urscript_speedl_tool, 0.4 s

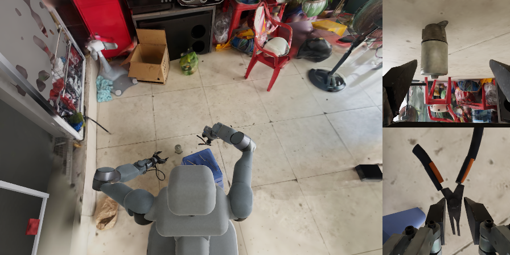R 119 1508 695, -22 97 7, 43 3 90, 23. L -245 1525 594, 53 60 60, -75 0 67, 80. Camera 1639, -1 87 49, 100 1 0

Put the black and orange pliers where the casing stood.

speedl(in_tool([-0.034, -0.001, 0.106, -0.03, 0.01, 0.08]), a=5) # right
rq_move(255) # right
speedl(in_tool([0.000, 0.000, 0.000, 0.00, 0.00, 0.00]), a=5) # left
rq_move(55) # left
